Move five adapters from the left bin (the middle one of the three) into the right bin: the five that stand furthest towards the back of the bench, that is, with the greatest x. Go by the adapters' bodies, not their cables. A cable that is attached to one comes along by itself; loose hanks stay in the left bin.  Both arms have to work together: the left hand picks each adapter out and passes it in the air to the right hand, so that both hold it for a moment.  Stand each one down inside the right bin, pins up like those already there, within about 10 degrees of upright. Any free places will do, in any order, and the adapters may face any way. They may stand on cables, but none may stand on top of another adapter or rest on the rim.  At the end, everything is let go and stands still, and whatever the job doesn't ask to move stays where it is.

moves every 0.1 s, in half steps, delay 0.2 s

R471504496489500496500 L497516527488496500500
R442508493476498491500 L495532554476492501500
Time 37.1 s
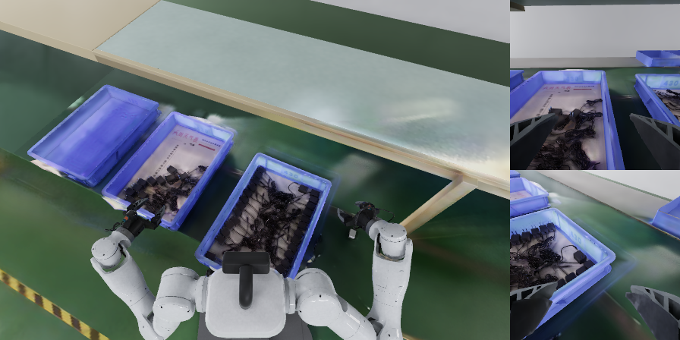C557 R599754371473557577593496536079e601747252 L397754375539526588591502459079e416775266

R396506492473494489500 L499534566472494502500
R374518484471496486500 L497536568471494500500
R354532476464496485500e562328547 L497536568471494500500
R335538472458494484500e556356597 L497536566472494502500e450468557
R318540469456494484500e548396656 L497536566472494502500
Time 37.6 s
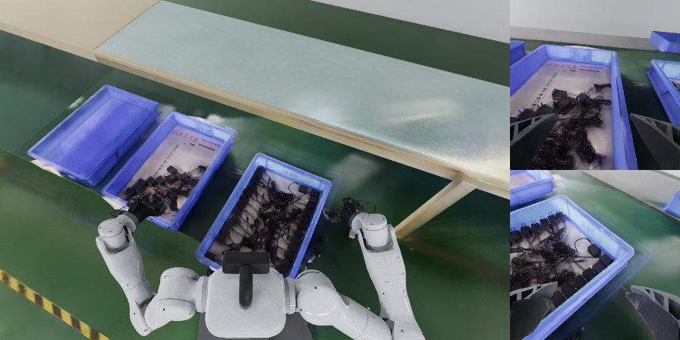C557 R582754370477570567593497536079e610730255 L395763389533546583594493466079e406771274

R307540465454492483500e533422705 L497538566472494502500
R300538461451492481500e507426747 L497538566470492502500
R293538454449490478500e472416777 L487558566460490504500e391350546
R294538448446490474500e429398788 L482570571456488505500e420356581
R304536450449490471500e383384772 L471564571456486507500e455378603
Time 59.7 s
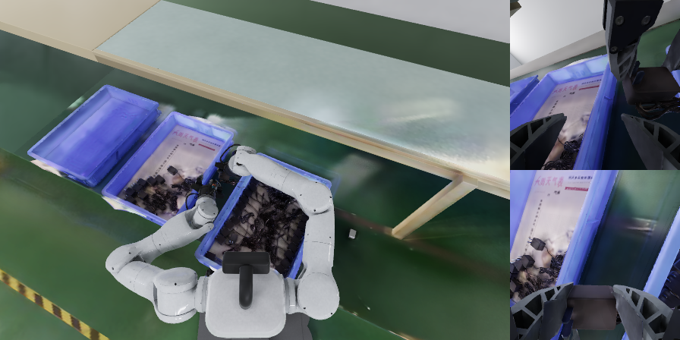C557 R468766416461586532591542497045e555699349 L446765413492541591589544488060e388745309

R598502409495448485490 L416512548496464482500
R597504405496446482490 L418508547498464482500
R593504406499446484490 L416506548500464482500
R591504404499446486490e562472455 L418510547498464480495
R589502403499448486490e549450449 L416514548498464482495
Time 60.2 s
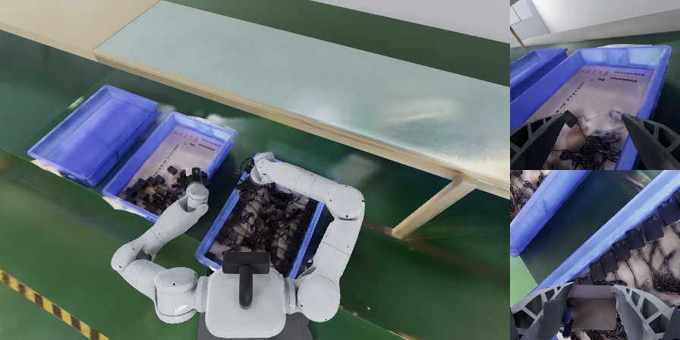C557 R492767390464593506586530542045e576690341 L424767426471546584594529517060e392747313

R595506405502448481490 L420522549498464482495e543526532
R593512406505446483490 L424534546498464480500e550526537
R592534410507446482490 L433552540498464480500
R585552414507448484490 L437560539496464482500
R565580420508448488490 L450572537496464480500
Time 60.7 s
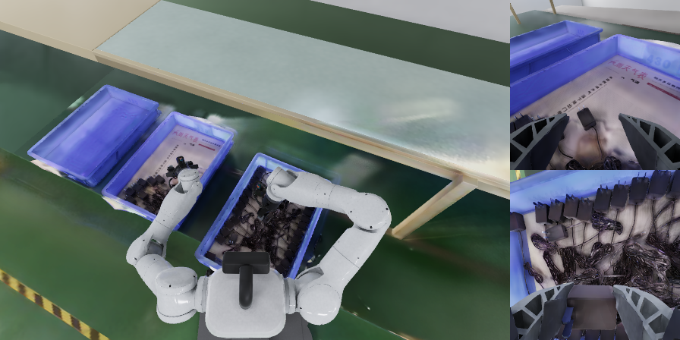C557 R515771365479598494556517581045e587679329 L404773438454553571587513547054e402752321

R553598430508446490490e505500495 L455578531498464480500
R538592443506446489490e472480514 L468578525496468482500
R532572465509446486490 L473572520497470484500
R518548480509460492490 L484550513498482492500
R512536479503474495490 L487534507498494498500e527500513
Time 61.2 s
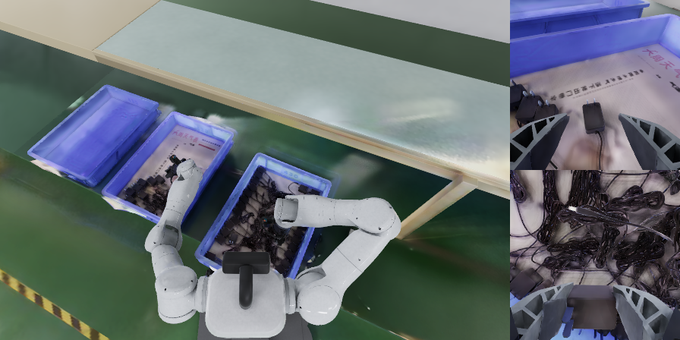C557 R529791350493600498510503599045e591680326 L393792446444563554570500571054e415752332

R504518491502488498490e482490510 L495518503
R501506496e487490505 L502512498
L501508496
L502506498
L502506498
